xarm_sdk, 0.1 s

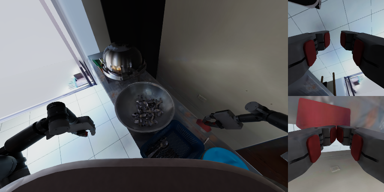R 467 -560 13, 33 27 -91, 66 62 42, 14. L 330 416 111, 7 11 -99, -21 97 9, 33. Base. Head 0 50. Camera 78 0 872, 63 0 -77, 0 -100 0
right.set_servo_cartesian([466.8, -559.6, 13.4, 155.0, 1.7, 132.5])
right.set_gripper_position(114)
left.set_servo_cartesian([330.1, 415.6, 111.4, 174.8, 5.0, -168.5])
left.set_gripper_position(268)
base.move(0.0, 0.0, 0.0)
head.move(0.0, 50.3)

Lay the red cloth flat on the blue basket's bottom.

right.set_servo_cartesian([470.0, -561.6, 15.3, 154.9, 1.7, 132.3])
right.set_gripper_position(116)
left.set_gripper_position(241)
